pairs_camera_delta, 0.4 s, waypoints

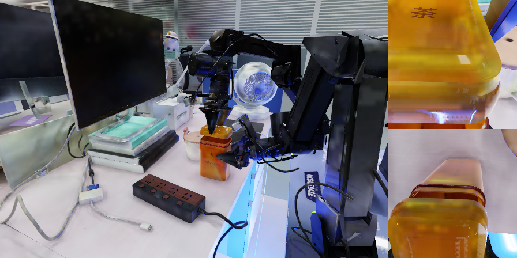R 65 -2 648, -7 98 20, 44 -15 88, 61. L 90 70 660, -86 14 49, 44 -30 85, 60. Camera 377, 0 -94 -35

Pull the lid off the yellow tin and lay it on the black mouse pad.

R: position x=+0 y=+0 z=-1 rotation rx=-0.7 ry=-0.2 rz=-0.4 grip=-40 | L: rotation rx=+0.1 ry=-0.1 rz=+0.0 grip=-40
